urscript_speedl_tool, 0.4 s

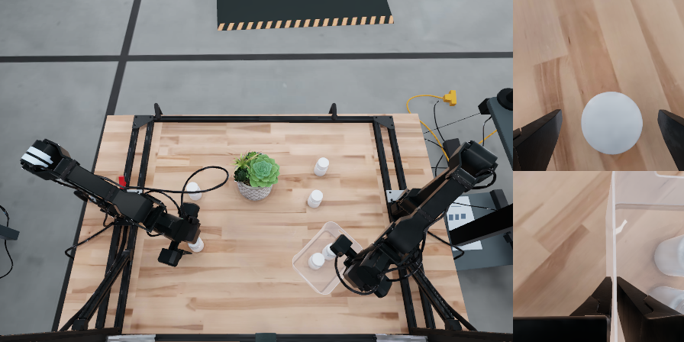R 267 984 117, -36 91 -22, -69 -10 71, 2. L -194 995 214, 44 89 -14, -30 -1 -96, 68. Camera 1060, 0 91 41, 100 0 0

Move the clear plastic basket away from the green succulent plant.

speedl(in_tool([-0.001, 0.000, 0.001, 0.00, 0.00, 0.00]), a=5) # right
rq_move(85) # right
speedl(in_tool([-0.001, -0.001, 0.001, 0.00, 0.01, 0.01]), a=5) # left
rq_move(178) # left
